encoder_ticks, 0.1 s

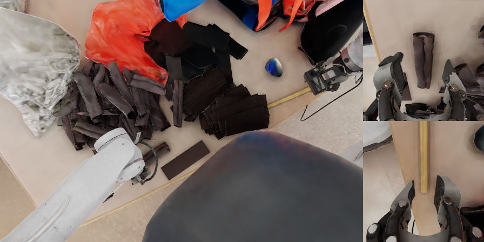R joints -63 14 16 -87 -76 -37 -30, 190 -523 32, 12 41 -90, 96 -28 0, 31. L joints 4 -69 18 -94 -157 17 66, 347 57 41, 0 1 -100, 100 -9 0, 58. Camera 184 15 989, 18 -15 -97, -64 -77 0
1335,2202,2232,1056,1184,1624,1708,31,2095,1266,2251,975,258,2237,2798,58

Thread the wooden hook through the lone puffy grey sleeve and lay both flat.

1333,2192,2229,1065,1181,1628,1708,30,2100,1265,2251,978,262,2235,2795,58
